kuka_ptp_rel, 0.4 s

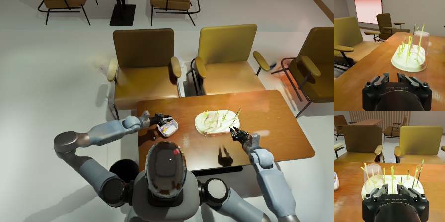R joints -152 36 120 131 88 -26 -5, 405 -410 204, 85 16 -50, 18 -98 -1, 23. L joints 149 37 -104 -110 -82 9 4, 520 -41 130, 42 -80 -42, -88 -47 0, 23. Camera -174 7 1234, 56 -1 -83, 0 -100 1

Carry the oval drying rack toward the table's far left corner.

R: PTP_REL {A1 0.25, A2 -0.84, A3 0.15, A4 0.31, A5 1.04, A6 0.14, A7 2.08}
R: GRIP(22.4)
L: PTP_REL {A1 0.47, A2 4.18, A3 -0.52, A4 3.37, A5 -0.18, A6 -0.22, A7 0.66}
L: GRIP(22.2)
